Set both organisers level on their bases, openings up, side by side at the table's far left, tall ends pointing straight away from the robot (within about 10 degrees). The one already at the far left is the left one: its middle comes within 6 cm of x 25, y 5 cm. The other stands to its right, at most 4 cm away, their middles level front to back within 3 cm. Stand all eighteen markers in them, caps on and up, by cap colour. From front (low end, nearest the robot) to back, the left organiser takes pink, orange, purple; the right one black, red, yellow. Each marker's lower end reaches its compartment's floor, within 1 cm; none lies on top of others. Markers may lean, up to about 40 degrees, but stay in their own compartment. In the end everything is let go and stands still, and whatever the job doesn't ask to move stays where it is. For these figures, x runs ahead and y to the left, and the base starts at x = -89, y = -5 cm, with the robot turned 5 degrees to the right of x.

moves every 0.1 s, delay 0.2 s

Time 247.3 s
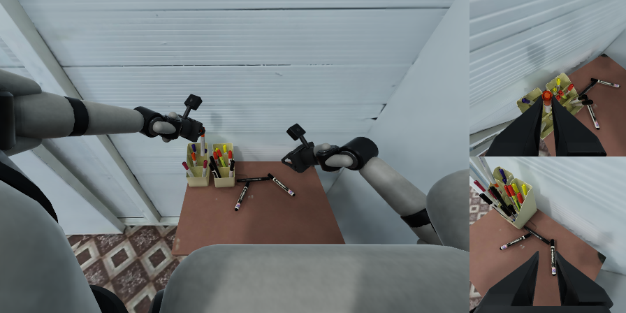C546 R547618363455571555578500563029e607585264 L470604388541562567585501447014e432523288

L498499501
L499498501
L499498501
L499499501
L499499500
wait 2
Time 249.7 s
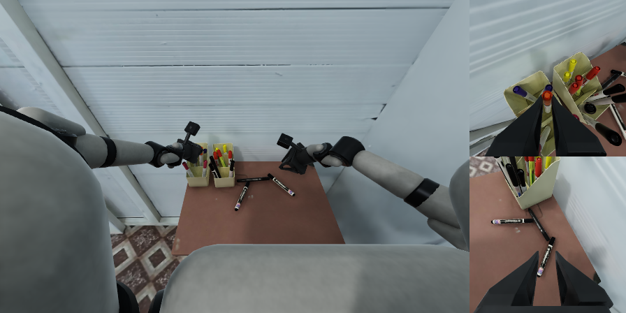C546 R546632368450580533540488591029e608572276 L466631389538561569587502450014e434541293

R491524508500483494500 L500499495499501500508
R491523507500482494500 L499495494
R491520507500482494500 L495488490
R491518506500483494500 L491480488499500501500
R490514504500487495500 L483475485498499502507
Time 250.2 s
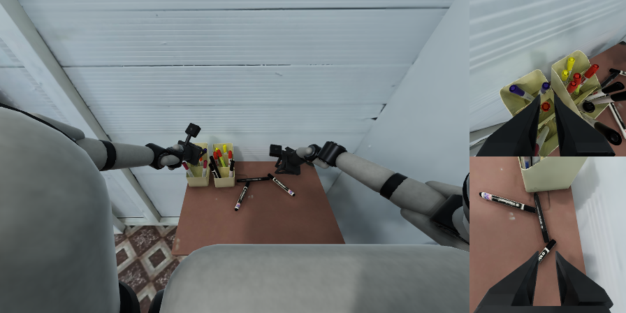C546 R545646372453586518509484598029e600574284 L466630386540561568586501449023e432540291

R490511502500491497500 L478474483497498502507
R492507500499493498500 L481479487498498502500
R494506499499496498500 L481482486497498502500
R495503500 L481484481496497502500
R495503500500498500500 L482483482496497501500
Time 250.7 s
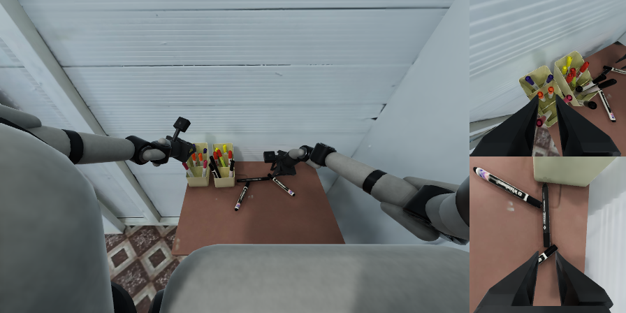C546 R542652373456589512494484599029e594575289 L458620379536565567587502451029e427530284

R497502499 L486488490498498501500
L490491491498499500500
L494494487497499500500
L494494488497499500500
L493494491
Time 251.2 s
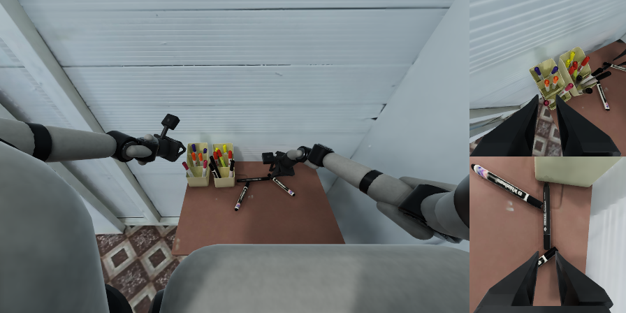C546 R541653373455589511493484598029e593576289 L451614373532568566589501455029e424523278

R498499500 L495495492498499500500
L497497493
L499497494
L498496493498500500500
L497497491
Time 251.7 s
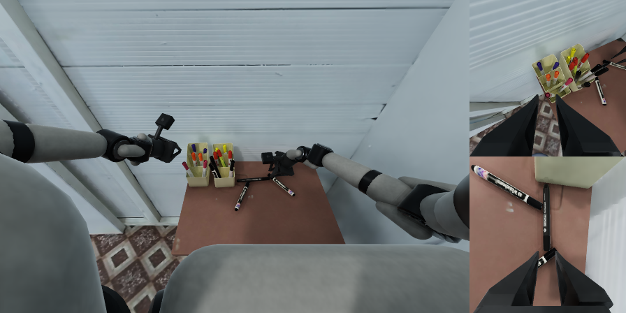C546 R540653373455589511492484598029e593576290 L448612370530569566590502457029e423521274

L498496494498499500500
L500498496
L503500497e497501497
L502500497e497502497
L500501498
